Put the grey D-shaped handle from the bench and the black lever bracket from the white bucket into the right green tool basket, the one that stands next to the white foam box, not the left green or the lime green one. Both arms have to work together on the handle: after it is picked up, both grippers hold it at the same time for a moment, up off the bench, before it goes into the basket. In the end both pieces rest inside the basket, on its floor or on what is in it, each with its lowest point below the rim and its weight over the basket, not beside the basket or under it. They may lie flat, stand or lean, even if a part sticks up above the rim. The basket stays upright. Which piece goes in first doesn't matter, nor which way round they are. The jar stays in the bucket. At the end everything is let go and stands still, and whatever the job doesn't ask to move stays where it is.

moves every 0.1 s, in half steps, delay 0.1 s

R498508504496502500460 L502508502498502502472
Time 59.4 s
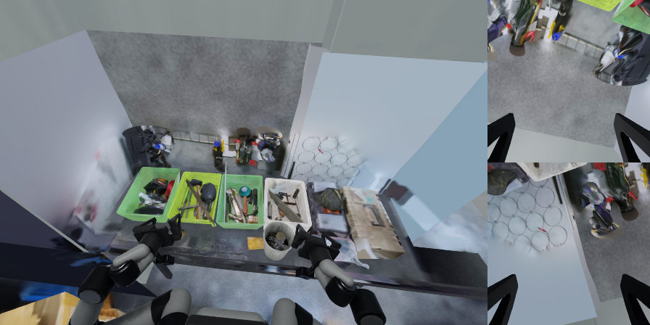C545 R560659329505538592406471517089e597705245 L440656338508534594404528498089e391705262

R498514506492502501460 L502514502496506506472
R499532514484506503460 L508534505491514513484
R498552520476510504474 L511548507487518515500
R494566527468510505490 L513558507485522517500
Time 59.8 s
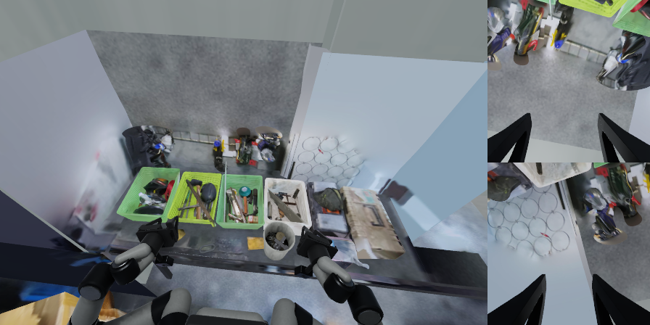C545 R560662331507543590407472521035e598703246 L441661338512539591403523503059e390705262

R490572531464510505500 L515564509484526521500e497502512
R496550520476508502500 L509542507489516515500e497500514
R493550519478508500500 L510540505491516517500
R496560522470510504500 L510552503488520521500
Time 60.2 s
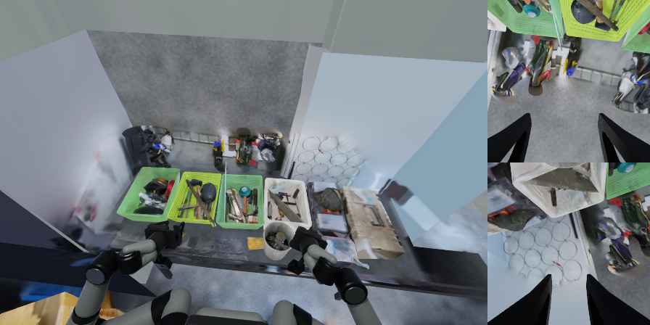C545 R559673336511559580408475531029e599699248 L444672340521550584402514516060e390705263

R493550519476508502500 L508544505489516515500
R493550517476508502500 L511544507489516515500
R496558522472510502500 L513558509486522521500
R495548518476508502500 L511546507489518517500
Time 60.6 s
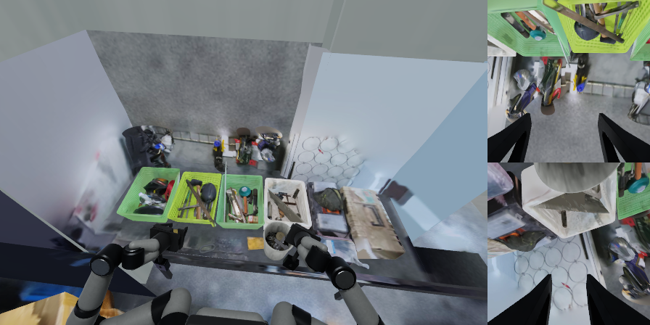C545 R557683341513572568411479540029e600695252 L445681341525559576404505527060e389704265

R495546516476508502500 L512542505489518517500
R498554522472512502500 L514558505486522521500
R497548518476508502500 L510546505489518517500
R497548518478508502500 L512542503489518517500
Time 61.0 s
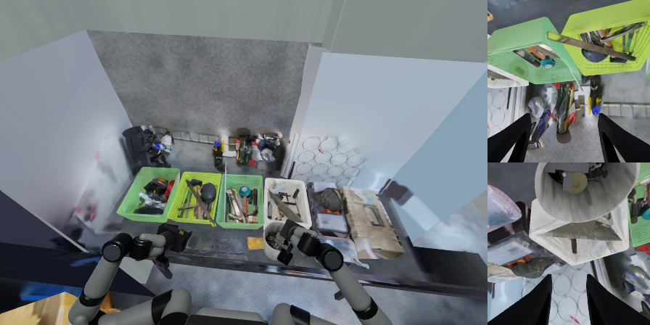C545 R555694345515584553413485547029e601690258 L447692343528569567408499539060e389701268

R498554524472512504500 L513554507488524521500
R499548518476510502500 L510546505489518519500
R495548514478508500500 L510540503491518519500e499470512
R497554518474510500500 L512550505488522521500e499462518
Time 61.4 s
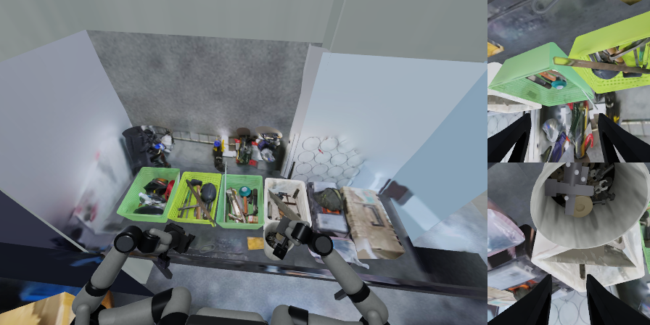C545 R554703349515591539416491554029e601686264 L449701344528577557414494551060e388698271

R499550514476508500500 L508550503485518517500
R499552510478508500500 L508548503487518517500
R501558512476512500500e495464533 L510554503487522519500
R501560508476510498500e495460533 L508546501487518517500
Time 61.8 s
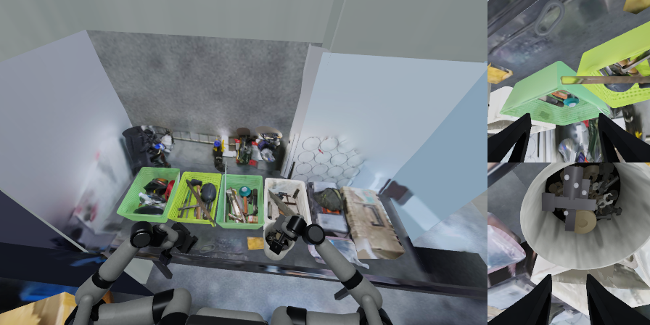C545 R554714352517596522419500559029e600682270 L451711346527585546422490562060e388692275

R494546506482506497500 L510546505487520519500
R493538515484508497500 L513560509486526523500
R499538508486508499500 L510544501489520517500
R496530500490504501500e493474515 L510544501491520513500e512490521
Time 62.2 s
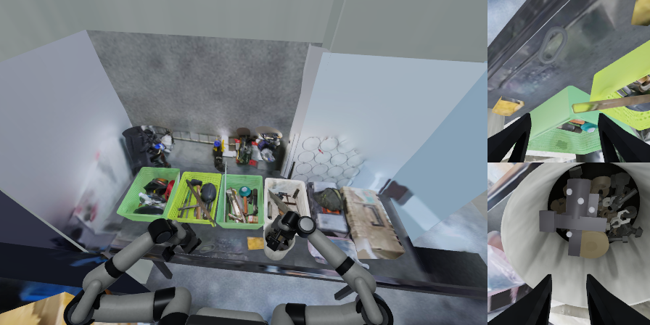C545 R554725354520598507423511563029e598676277 L453721347522592534433488573060e389685280

R496518502494504502500e493470511 L511560507487524511500e512494529
R496508502 L510562501485518509500
R494496502 L506560498485520507500
R496496500 L508552505488524505500
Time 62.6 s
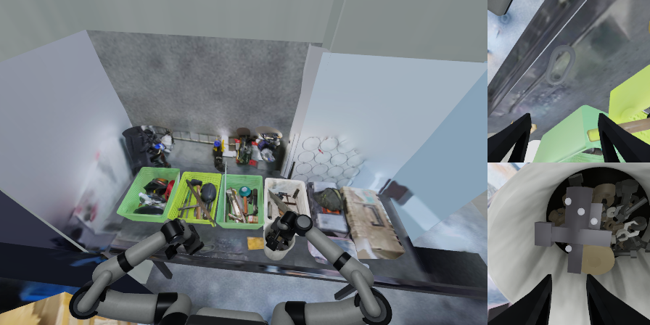C545 R554729354520598502424514564029e597672279 L454731348520595524444491582060e391683285

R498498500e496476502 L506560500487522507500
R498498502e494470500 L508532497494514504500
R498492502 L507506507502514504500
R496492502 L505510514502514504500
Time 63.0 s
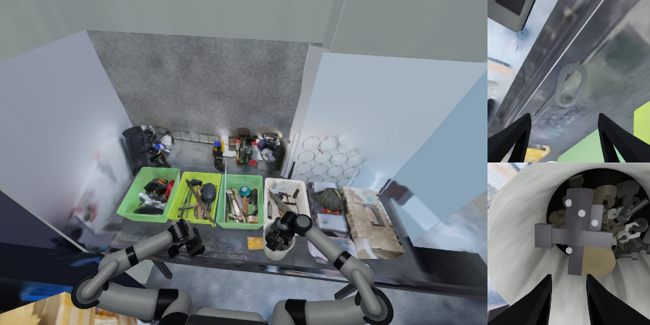C545 R554729354520598502424514564029e596670279 L455742348521597514454498589060e392677290

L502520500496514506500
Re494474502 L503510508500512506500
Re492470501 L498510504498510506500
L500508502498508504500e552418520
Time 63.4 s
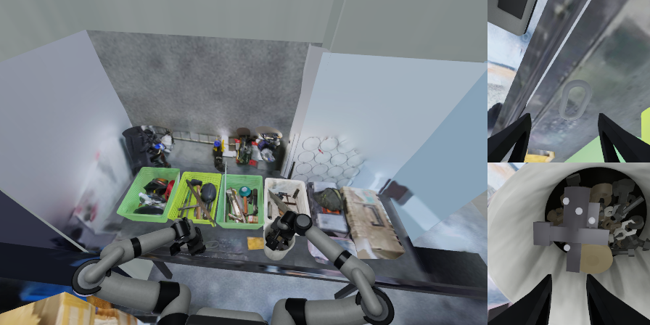C545 R554729354519598502425513564029e596668279 L456746350522597510460499592060e398661293

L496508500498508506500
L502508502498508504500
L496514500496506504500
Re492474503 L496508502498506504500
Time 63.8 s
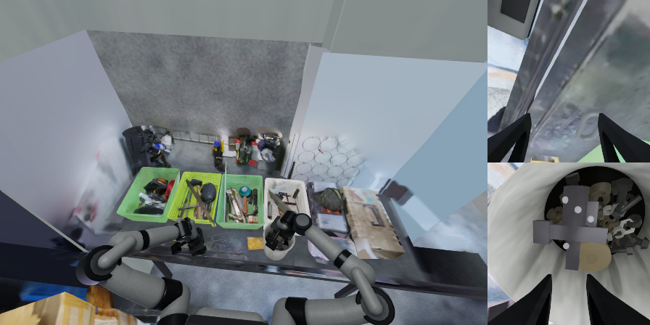C545 R554728354519598503424513564029e596666279 L457748349521598508464500593060e408648297

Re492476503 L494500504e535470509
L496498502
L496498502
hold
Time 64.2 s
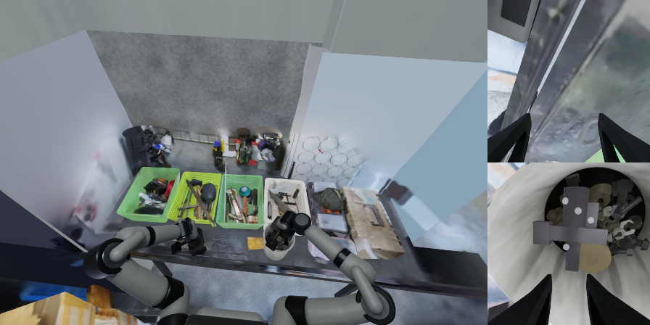C545 R554728354519598503424513564029e595663279 L456749350520598507466500594060e414643299

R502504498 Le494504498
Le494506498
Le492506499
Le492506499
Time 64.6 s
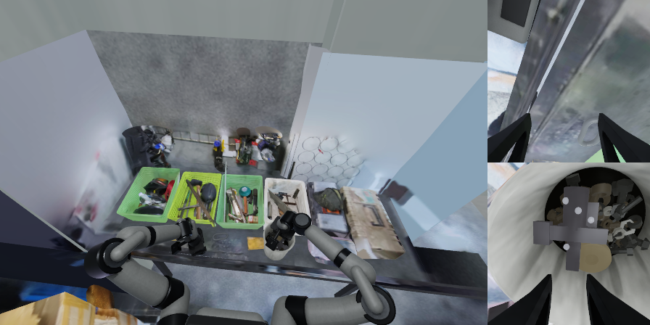C545 R554728354519598503424513564029e595663279 L456749350519598507466500594060e415642299

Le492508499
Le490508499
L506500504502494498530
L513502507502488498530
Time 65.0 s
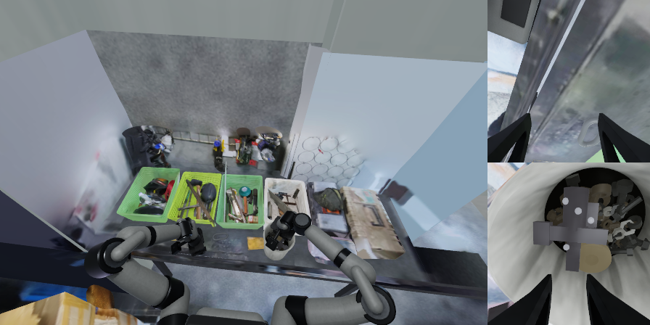C545 R554729354519598503424513564029e595663279 L456749350519598507465500594065e415642300

L523506514506478500518
L527510516508470499500e487522507
L529514512508466497500e481528508
L533512513507464493500
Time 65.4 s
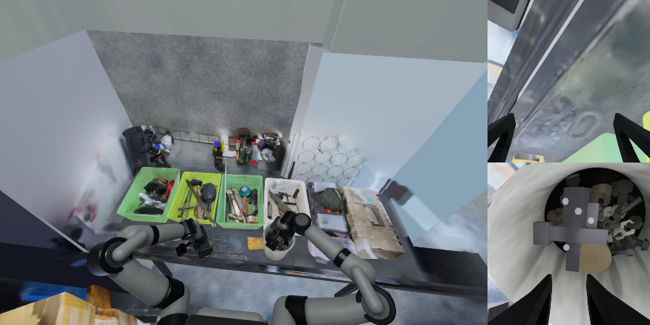C545 R554729354519598503424513564029e595663279 L462750352519597515450497586088e416643301

L533510515508464495500
L531510518508466497500
L531510518508466495500e489526511
L531512516507466493500e479536510
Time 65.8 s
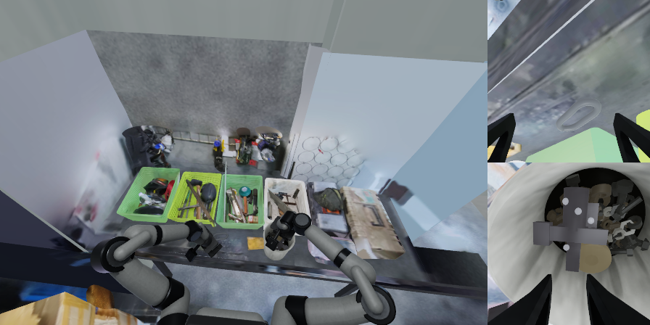C545 R554729354519598503424513564029e595663279 L469751355518595525429495571088e415646303

L533512513507466489500
L531510514507470489500
L521506508506480494500
L514510503504484496500e480532504
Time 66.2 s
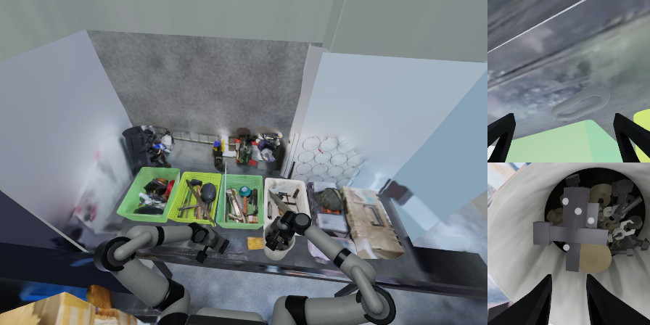C545 R554729354519598503424513564029e595663279 L475752359518593534415497553088e413651305

L514510499504486498500e476538504
L514508501502484494500
L512504503502486496500
L510504503504490498500
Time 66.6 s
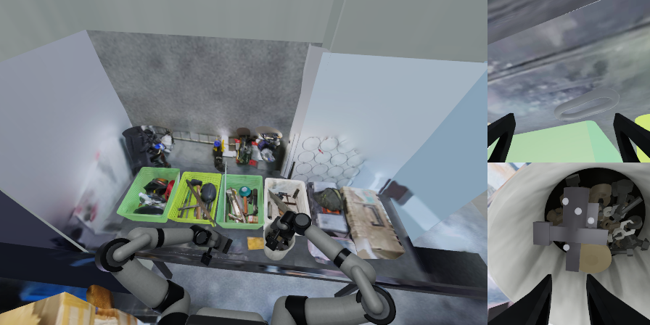C545 R554729354519598503424513564029e595663279 L478753360516591537410498544088e411655306

L510506503504490498500e480534502
L510508499502488498500e478542502
L506506500500490496500
L498504502
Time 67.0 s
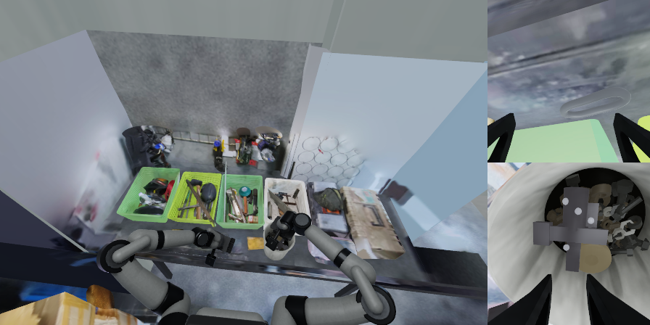C545 R554729354519598503424513564029e595663279 L481754360516590540408499538088e409660306

L498498506
L498498504
L498498504
L498498504
hold
